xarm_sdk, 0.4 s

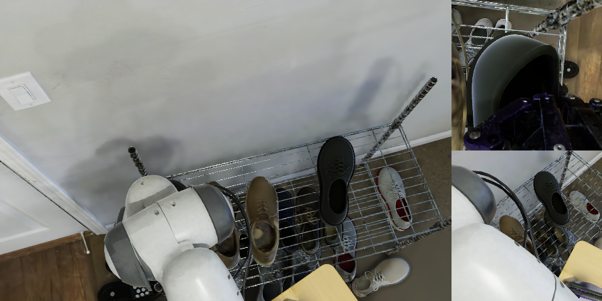R 398 -10 -200, -17 19 -97, 25 96 15, 7. Camera 132 -27 1256, 30 -19 -93, -54 -84 0
arm.set_servo_cartesian([398.0, -10.2, -199.7, 171.4, -12.1, 167.4])
arm.set_gripper_position(69)

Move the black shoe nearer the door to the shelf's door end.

arm.set_servo_cartesian([397.2, -7.0, -227.0, 170.1, -11.2, 167.5])
arm.set_gripper_position(4)
